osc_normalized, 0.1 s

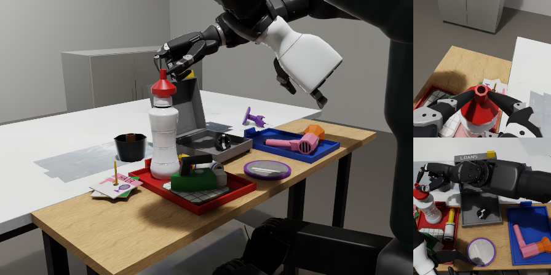R 482 217 239, -23 81 -54, 95 32 6, 13, tips 20 75 203, 16 111 201, 3 69 135, -20 76 137, -43 84 138. L 229 60 198, 24 -63 -74, -95 1 -32, 59, tips 5 75 186, 9 154 181, 20 97 133, 42 104 129, 65 111 125. Camera -164 746 349, 67 -68 -29, -72 -70 0

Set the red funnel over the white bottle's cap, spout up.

[0.002, 0.001, 0.003, 0.000, 0.000, 0.000, 1.00, 0.000, 0.000, 0.000, 0.000, 0.000, 0.000, 0.000, 0.000, 0.000, 0.000, 0.000, 0.000, 0.000, 0.000, 0.000, 0.000, 0.000, 0.000, 0.000, 0.000, 0.000, -0.41, 0.000, 0.000, 0.000, 0.000, 0.000, 0.000, 0.000, 0.000, 0.000, 0.000, 0.000, 0.000, 0.000, 0.000, 0.000]
